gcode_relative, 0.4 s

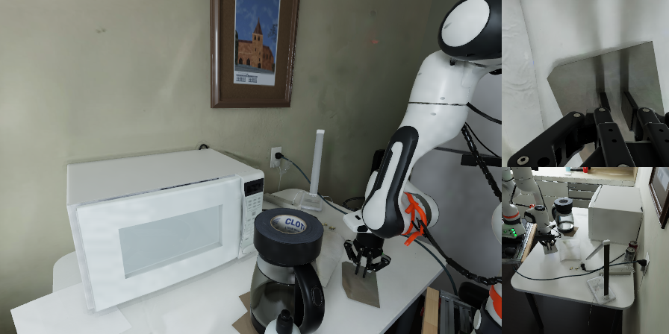R 290 -190 15, 4 -3 -100, -100 2 -4, 20. Camera 191 545 551, 58 -76 -30, -79 -61 4

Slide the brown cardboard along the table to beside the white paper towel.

G91 G1 X2.7 Y-1.0 Z6.1 A-0.2 B-0.2 C0.1 S19.7
